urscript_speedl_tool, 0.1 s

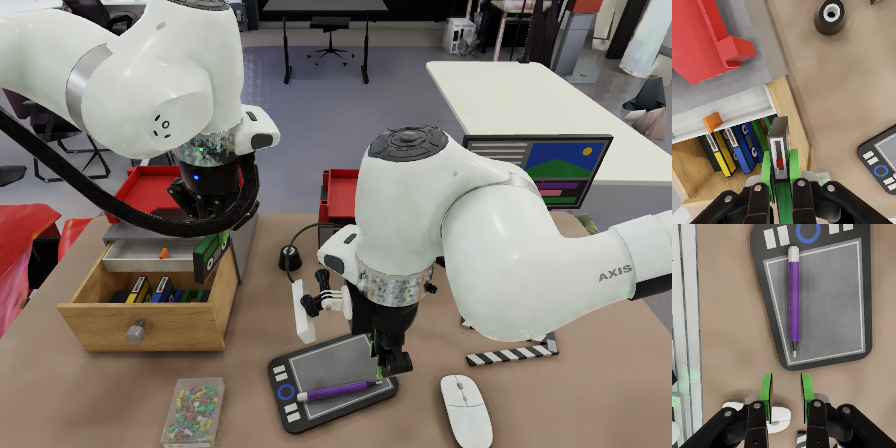R 65 503 320, 0 100 1, -20 0 98, 29. L -188 399 482, -16 97 16, 96 19 -21, 16. Camera 598, 0 62 78, 100 0 0

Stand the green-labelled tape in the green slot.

speedl(in_tool([0.122, 0.025, 0.053, 0.00, 0.00, 0.00]), a=5) # right
rq_move(167) # right
speedl(in_tool([-0.033, -0.198, 0.023, -0.20, 0.07, -0.47]), a=5) # left
rq_move(254) # left
